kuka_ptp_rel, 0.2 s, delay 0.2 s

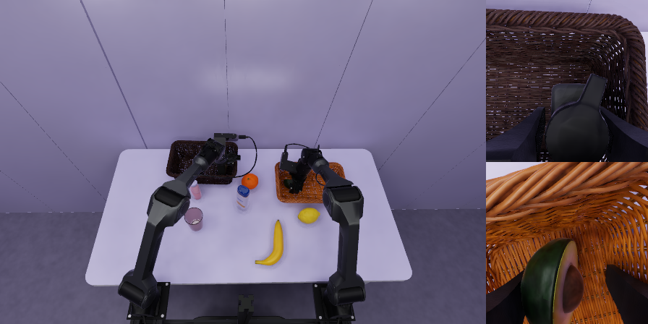R joints 7 131 -97 7 56 -75, 454 -223 25, 3 13 -99, 97 -24 -1, 74. L joints -26 137 -117 11 52 -32, 522 89 90, 38 0 -93, -1 -100 0, 52. Camera -135 17 1057, 56 -2 -83, 0 -100 2

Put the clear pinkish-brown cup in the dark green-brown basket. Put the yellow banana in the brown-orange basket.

R: PTP_REL {A1 0.69, A2 -3.66, A3 -0.11, A4 -0.69, A5 3.57, A6 3.85}
R: GRIP(74.4)
L: PTP_REL {A1 -0.66, A2 -3.59, A3 2.07, A4 -0.27, A5 2.81, A6 -0.11}
L: GRIP(52.4)
